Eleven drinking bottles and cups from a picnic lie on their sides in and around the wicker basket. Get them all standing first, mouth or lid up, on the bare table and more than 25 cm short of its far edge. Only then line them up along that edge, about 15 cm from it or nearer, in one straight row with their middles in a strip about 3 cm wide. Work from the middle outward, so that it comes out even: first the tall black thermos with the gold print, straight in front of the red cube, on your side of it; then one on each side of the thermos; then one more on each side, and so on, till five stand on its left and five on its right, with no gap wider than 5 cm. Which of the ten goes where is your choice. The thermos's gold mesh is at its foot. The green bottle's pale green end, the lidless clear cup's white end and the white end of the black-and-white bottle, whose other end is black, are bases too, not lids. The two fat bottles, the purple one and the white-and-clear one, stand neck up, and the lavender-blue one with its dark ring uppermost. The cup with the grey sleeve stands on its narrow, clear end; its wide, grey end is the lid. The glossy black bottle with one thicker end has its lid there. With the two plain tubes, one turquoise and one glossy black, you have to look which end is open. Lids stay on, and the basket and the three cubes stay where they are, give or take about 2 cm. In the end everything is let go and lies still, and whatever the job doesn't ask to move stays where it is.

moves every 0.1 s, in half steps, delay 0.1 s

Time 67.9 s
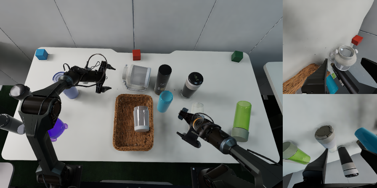C564 R565700312510590543414486549097 L466708373557574535524444579097

R524514486481470465500 L511474540486510472500
R522512490483472469500 L509474535489510475500
R518510495485474474500 L507474529492508479500
R511502500492482483500 L503474519498504486500
R509502500493484486500 L501474518500504489500
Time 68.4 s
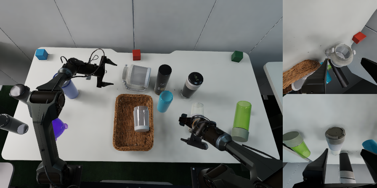C564 R570704309521592534406509533097 L468708379571567522520451585097

R509502500494486484500 L503472519500504489500
R512506499492484483500 L503470523500504489500
R512506497493484482500 L501472522499502488500
R511506496492484483500 L502472521500502489500
R508504497495488487500 L499474517503502493500
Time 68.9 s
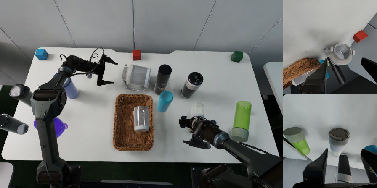C564 R572705308525591532405518525097 L469708381576563517519454587097

R508502497495492491500 L499472513504500495500
R505500498498494495500 L499470513508500497500
R505500498498496495500 L499470513508500497500
R503500497498496495500 L499472513508500497500
R503500497498496495500 L498474510507498499500
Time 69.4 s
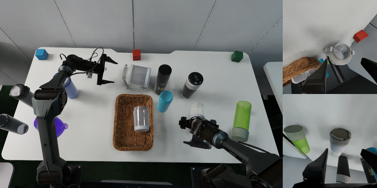C564 R572706308527591531405521522097 L469708382577562516519455587097

L499480508
L499484506
L500490504
L501496503
hold
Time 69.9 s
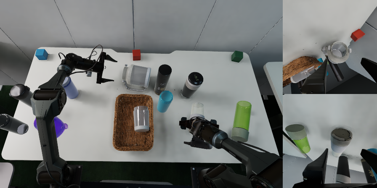C564 R573706307528591531405523520097 L469705383577561517518453586097

hold
hold
hold
hold
hold
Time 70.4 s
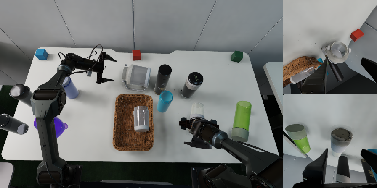C564 R573706307528591531405523520097 L469705383577561518518452586097

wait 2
R510526513 L520518504
R518548523 L540536509
R515544524 L538536508
R511544525505502504500 L545540507
R512542523505502504500 L542536508
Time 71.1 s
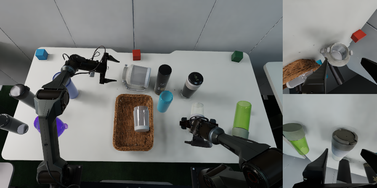C564 R575712310530591530405525518097 L473709384577561519517452586097

R513542521505502504500 L540532509
R507532518504502506500 L532528508
R504524515502504505500 L528524506
R504520511503504503500 L525522507
R504518511 L524520506
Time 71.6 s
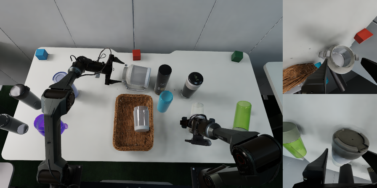C564 R577719312529591531405525518097 L478714385577561519518451585097

R504516511503504503500 L523520503
R503516508 L521520503
R503514508 L521518503
R501514507502504505500 L521518503
R502510505502504505500 L516514503
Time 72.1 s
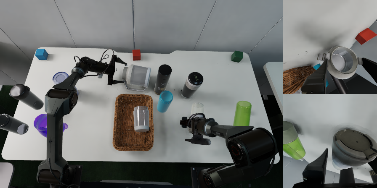C564 R579722314530590531405525518097 L482716386577561519518451585097

R500506504502504505500 L513512501
L509510500
L507508499
L507508499
R498502499500502504460 L504506500496500498460
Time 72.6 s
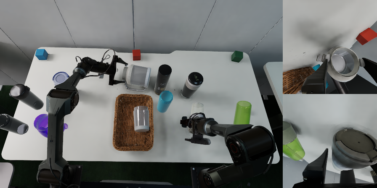C564 R579723314529590531405524518097 L483717387577561519518451585097

R498502499501502503460 L503504499498500499460
R498500499501502503460 L501502498498502499460
R500500500502502501460 L501502498498502499460
R500500500500500500460 L501500498498502499460
R500500500499502502460 L500500496500502500460
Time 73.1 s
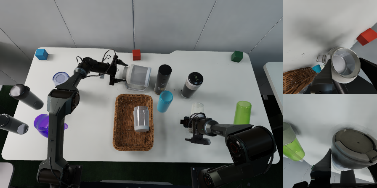C564 R579723314528591532405523519079 L483718387577561519517452586079

L500500496
L500500496
L500500496
L500502496
L500502496
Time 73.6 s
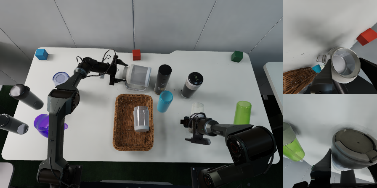C564 R579723314528591531405523519079 L483718387577561519517452586079

hold
hold
hold
hold
hold
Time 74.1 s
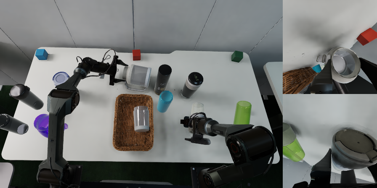C564 R579723314528591531405523520079 L483718387577561518518452586079

R498480499 L501478498
R498458499 L499456497
R503454503508508508490 L495436498505500504490
R508454512516516514490 L491420500511500509490
R515462520522526519490 L488406503518500513490
R515470520524530524490 L485402504522500514490
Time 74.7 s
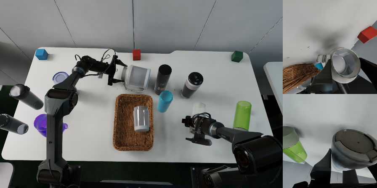C564 R579719313524592531405517526079 L482713384575565516522453586079

R516474523525534527490 L481406503524498515490
R516476527526534529490 L478412505526498516490
R516474533526532529490 L474416504526498516490
R515474535528532530490 L473416501526498516490
R513472539527532532490 L471418496525500518490
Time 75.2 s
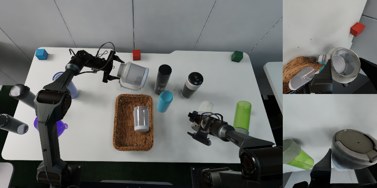C564 R582717315517591537412497548079 L478701381568570520530448580079

R515472540527532532490 L470418493527500519490
R515470540525530533490 L470422489527502519490
R516470542525530533490 L469424486528504521490
R515468544525530533490 L468428484528506521490
R516466547524530535490 L467430481529506524490
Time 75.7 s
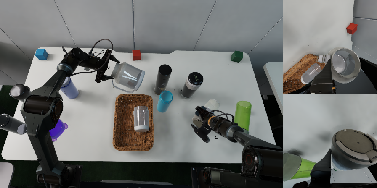C564 R586715320506588547432470567079 L471689374559577525542445572079

R517464551523532537490 L466436478529508524490
R517462551522530538490 L467438476530508526490
R517462551520528538490 L468442475530510526490
R517462549520528538490 L466444474532510527490
R518462548518528539490 L467448472532510527490
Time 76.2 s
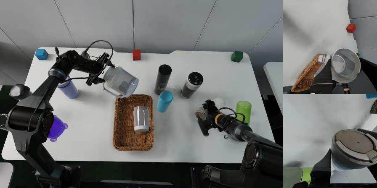C564 R590711327497583555460448576079 L464682364547584528559447561079

R518460548518528539490 L466450474532510527490
R518460548517528540490 L467452472533512528490
R518458548517526540490 L467456472533514530490
R521458547517526540490 L468462473533514530490
R521456547515526540490 L469466471533514530490
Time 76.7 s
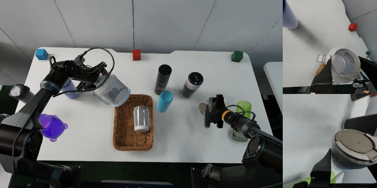C564 R595708333489577563494437577079 L457678353533588534576454547079

R521454547514526541490 L471470472533514528490
R519454546514526543490 L473472473533516528490
R519454546514524543490 L474474471533516528490
R520454544514524543490 L475476472534516526490
R519452546514524543490 L478478471532518525490
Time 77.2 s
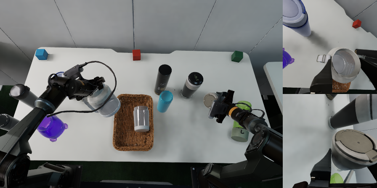C564 R600704339483570569528436572079 L451678340518590540590468531079

R517452545512524542490 L479478473532518525490
R516454547512524542490 L482478472533520524490
R515456546511522544490 L484480471534520522490
R514458548511522544490 L489486471532522521490
R516458549512524547490 L495490472531524518490
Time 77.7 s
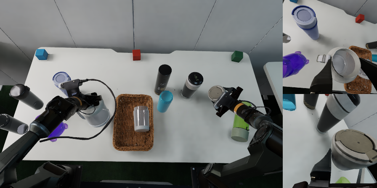C564 R604701345477563575558447562079 L444681328506587549598485515079

R516460549512524547490 L504494471530524516490
R516464549512524547490 L510498472530526511490
R514468548510522546490 L519502473530526507490
R514470548510522546490 L526506472527528503490
R513474545512522547490 L534510473527528499490
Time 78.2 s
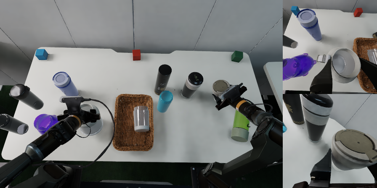C564 R607700351474556579580467550079 L441685318501582557600499500079

R514474543512522547490 L537512475526528496490
R511476540512522547490 L539514480524528495490
R510476537512522547490 L540512485520528494490
R505470528512514532490 L535500496517522492490
R503476523514506517490 L531502503511514490490
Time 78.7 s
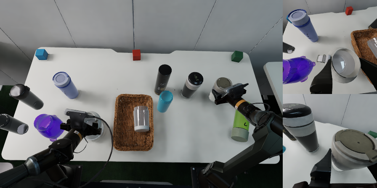C564 R610704357473548584595497532079 L443693310508575566598505483079

R502482521515500507490 L527504508509510491490
R500486520514498502490 L526510510506506492490
R499486517511498500490 L525508509505506494490
R499492513509498500490 L523506508502506495490
R499496513507498499490 L522508505502506496490
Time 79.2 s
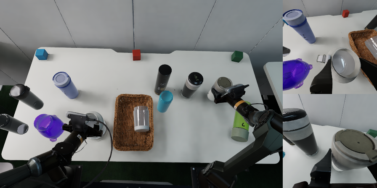C564 R610705358473543586596501529079 L445695310512571569598502481079

R500502511507498499490 L521512503500506496490
R499502508 L517512501500506496490
R499506508 L517514497497506497490
R499510506 L516518494495506498490
R498510505 L514518493494506499490
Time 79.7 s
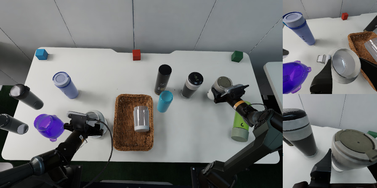C564 R611705359473540587596500530079 L446695312513569572598501480079

R498510504 L513516490494506499490
R497510501 L513516490492506499490
R497510501 L511516490492506499490
R497510501 L511516490492506499490
R497510501 L514516489494508499490
R497510501 L514516489494508499490
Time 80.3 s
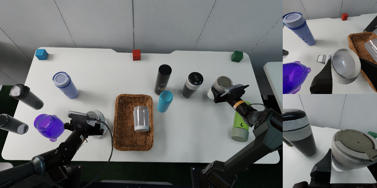C564 R611705360473539588596500530079 L446695312513568572598501480079

R497510501 L514516489492506499490
R497510501 L511516490492506499490
R498510499 L509514491493506501490
R501508498 L511516490494506499490
R501508498 L511516490492506499490
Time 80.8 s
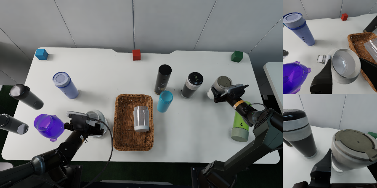C564 R611705360473539588595500530079 L446695312514568572598501480079

R501504498498500499520 L505508494496502500520
R498500499500500500520 L499500497497500501520
R501496492500500500517 L499496497500498500517
R502480486 L497484501
R503470477 L497478501
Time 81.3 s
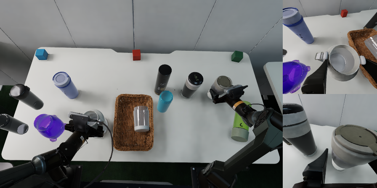C564 R611708359473541587596500529097 L447698311514571569598502478097

R504464471 L494474499504496500500
R506456468506498501500 L494474499504496500500
R505454465506498501500 L496472498
R507450455506498501500 L499466497507496499500
R508446447505498502500 L499460497508496497500
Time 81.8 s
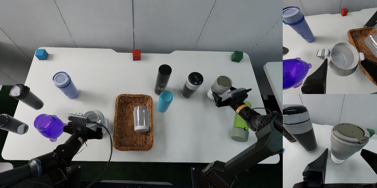C564 R613706353474543587596499529097 L446697308513572568598502479097

R509454449498508499500 L497456492506496496500
R507464455492520494500 L497456488506496496500
R507478459483530488500 L496452480503496497500
R514488463480536487500 L493450477
R519492467478538486500 L498450479496494498500
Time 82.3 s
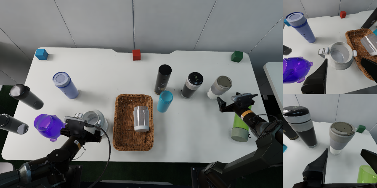C564 R616702343486550585598496519097 L445691304514571569598502478097

R518494469478538486500 L505454485489494500500
R520496470478538486500 L531458503477494498493
R522496470476538485500 L556464516469496497493
R525496469475538487500 L572470530465498495495
R526494470474538489500 L586476534467502492500
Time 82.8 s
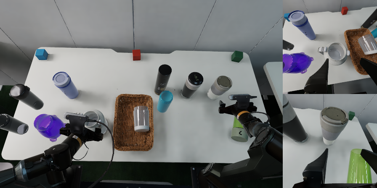C564 R621705336513567573599486495097 L449684303510580560598500482091

R527494468471536491500 L587480536465502491500
R527492468470534493500 L586482538465502489500
R532486473469532495500 L585486540464504486500
R534482473470532498500 L583488539463504486500
R534480473469530506500 L580500538461502485500
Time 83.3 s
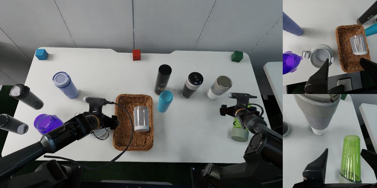C564 R626708329531581550595477479097 L464684309513591538598493483090

R531482474467526510500 L577512534459502484500
R528488475465522515500 L571524532456502480500
R529492474464522517500 L569530533457502479500
R527496475464520517500 L567532532456502476500
R528498475464522517500 L567530532456502476500
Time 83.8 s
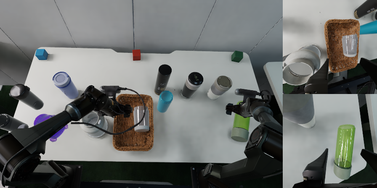C564 R632708322530594517592476469097 L480691317525597506596476487090

R520494485478514510500 L546514520471502483500
R517494490479514508500 L543510517474502484500
R516496494480512506500 L540508518476502485500
R517496497480514506500 L542510519475502482500
R512492497488510503500 L529502513484500486500
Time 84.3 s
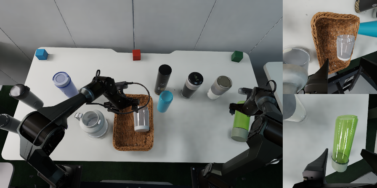C564 R635710319522597494591477466097 L490698322535592485593464495090

R509492500490508502500 L526498511486500487500
R509490504491508500500 L523494512487502490500
R509492504492508499500 L525496513487502490500
R506490505494508499500 L522494510489502491500
R506490505495508498500 L520494509491502491500
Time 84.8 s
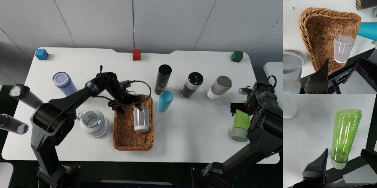C564 R636711318518597482591477465097 L494702324541588475591458500090

R508488506495506498500 L517492510491502490500
R508490506495506498500 L517492510491502490500
R508488506497504497500 L516490509492502492500
R508488506 L513486506494502493500
R508486508502504495500 L509484504
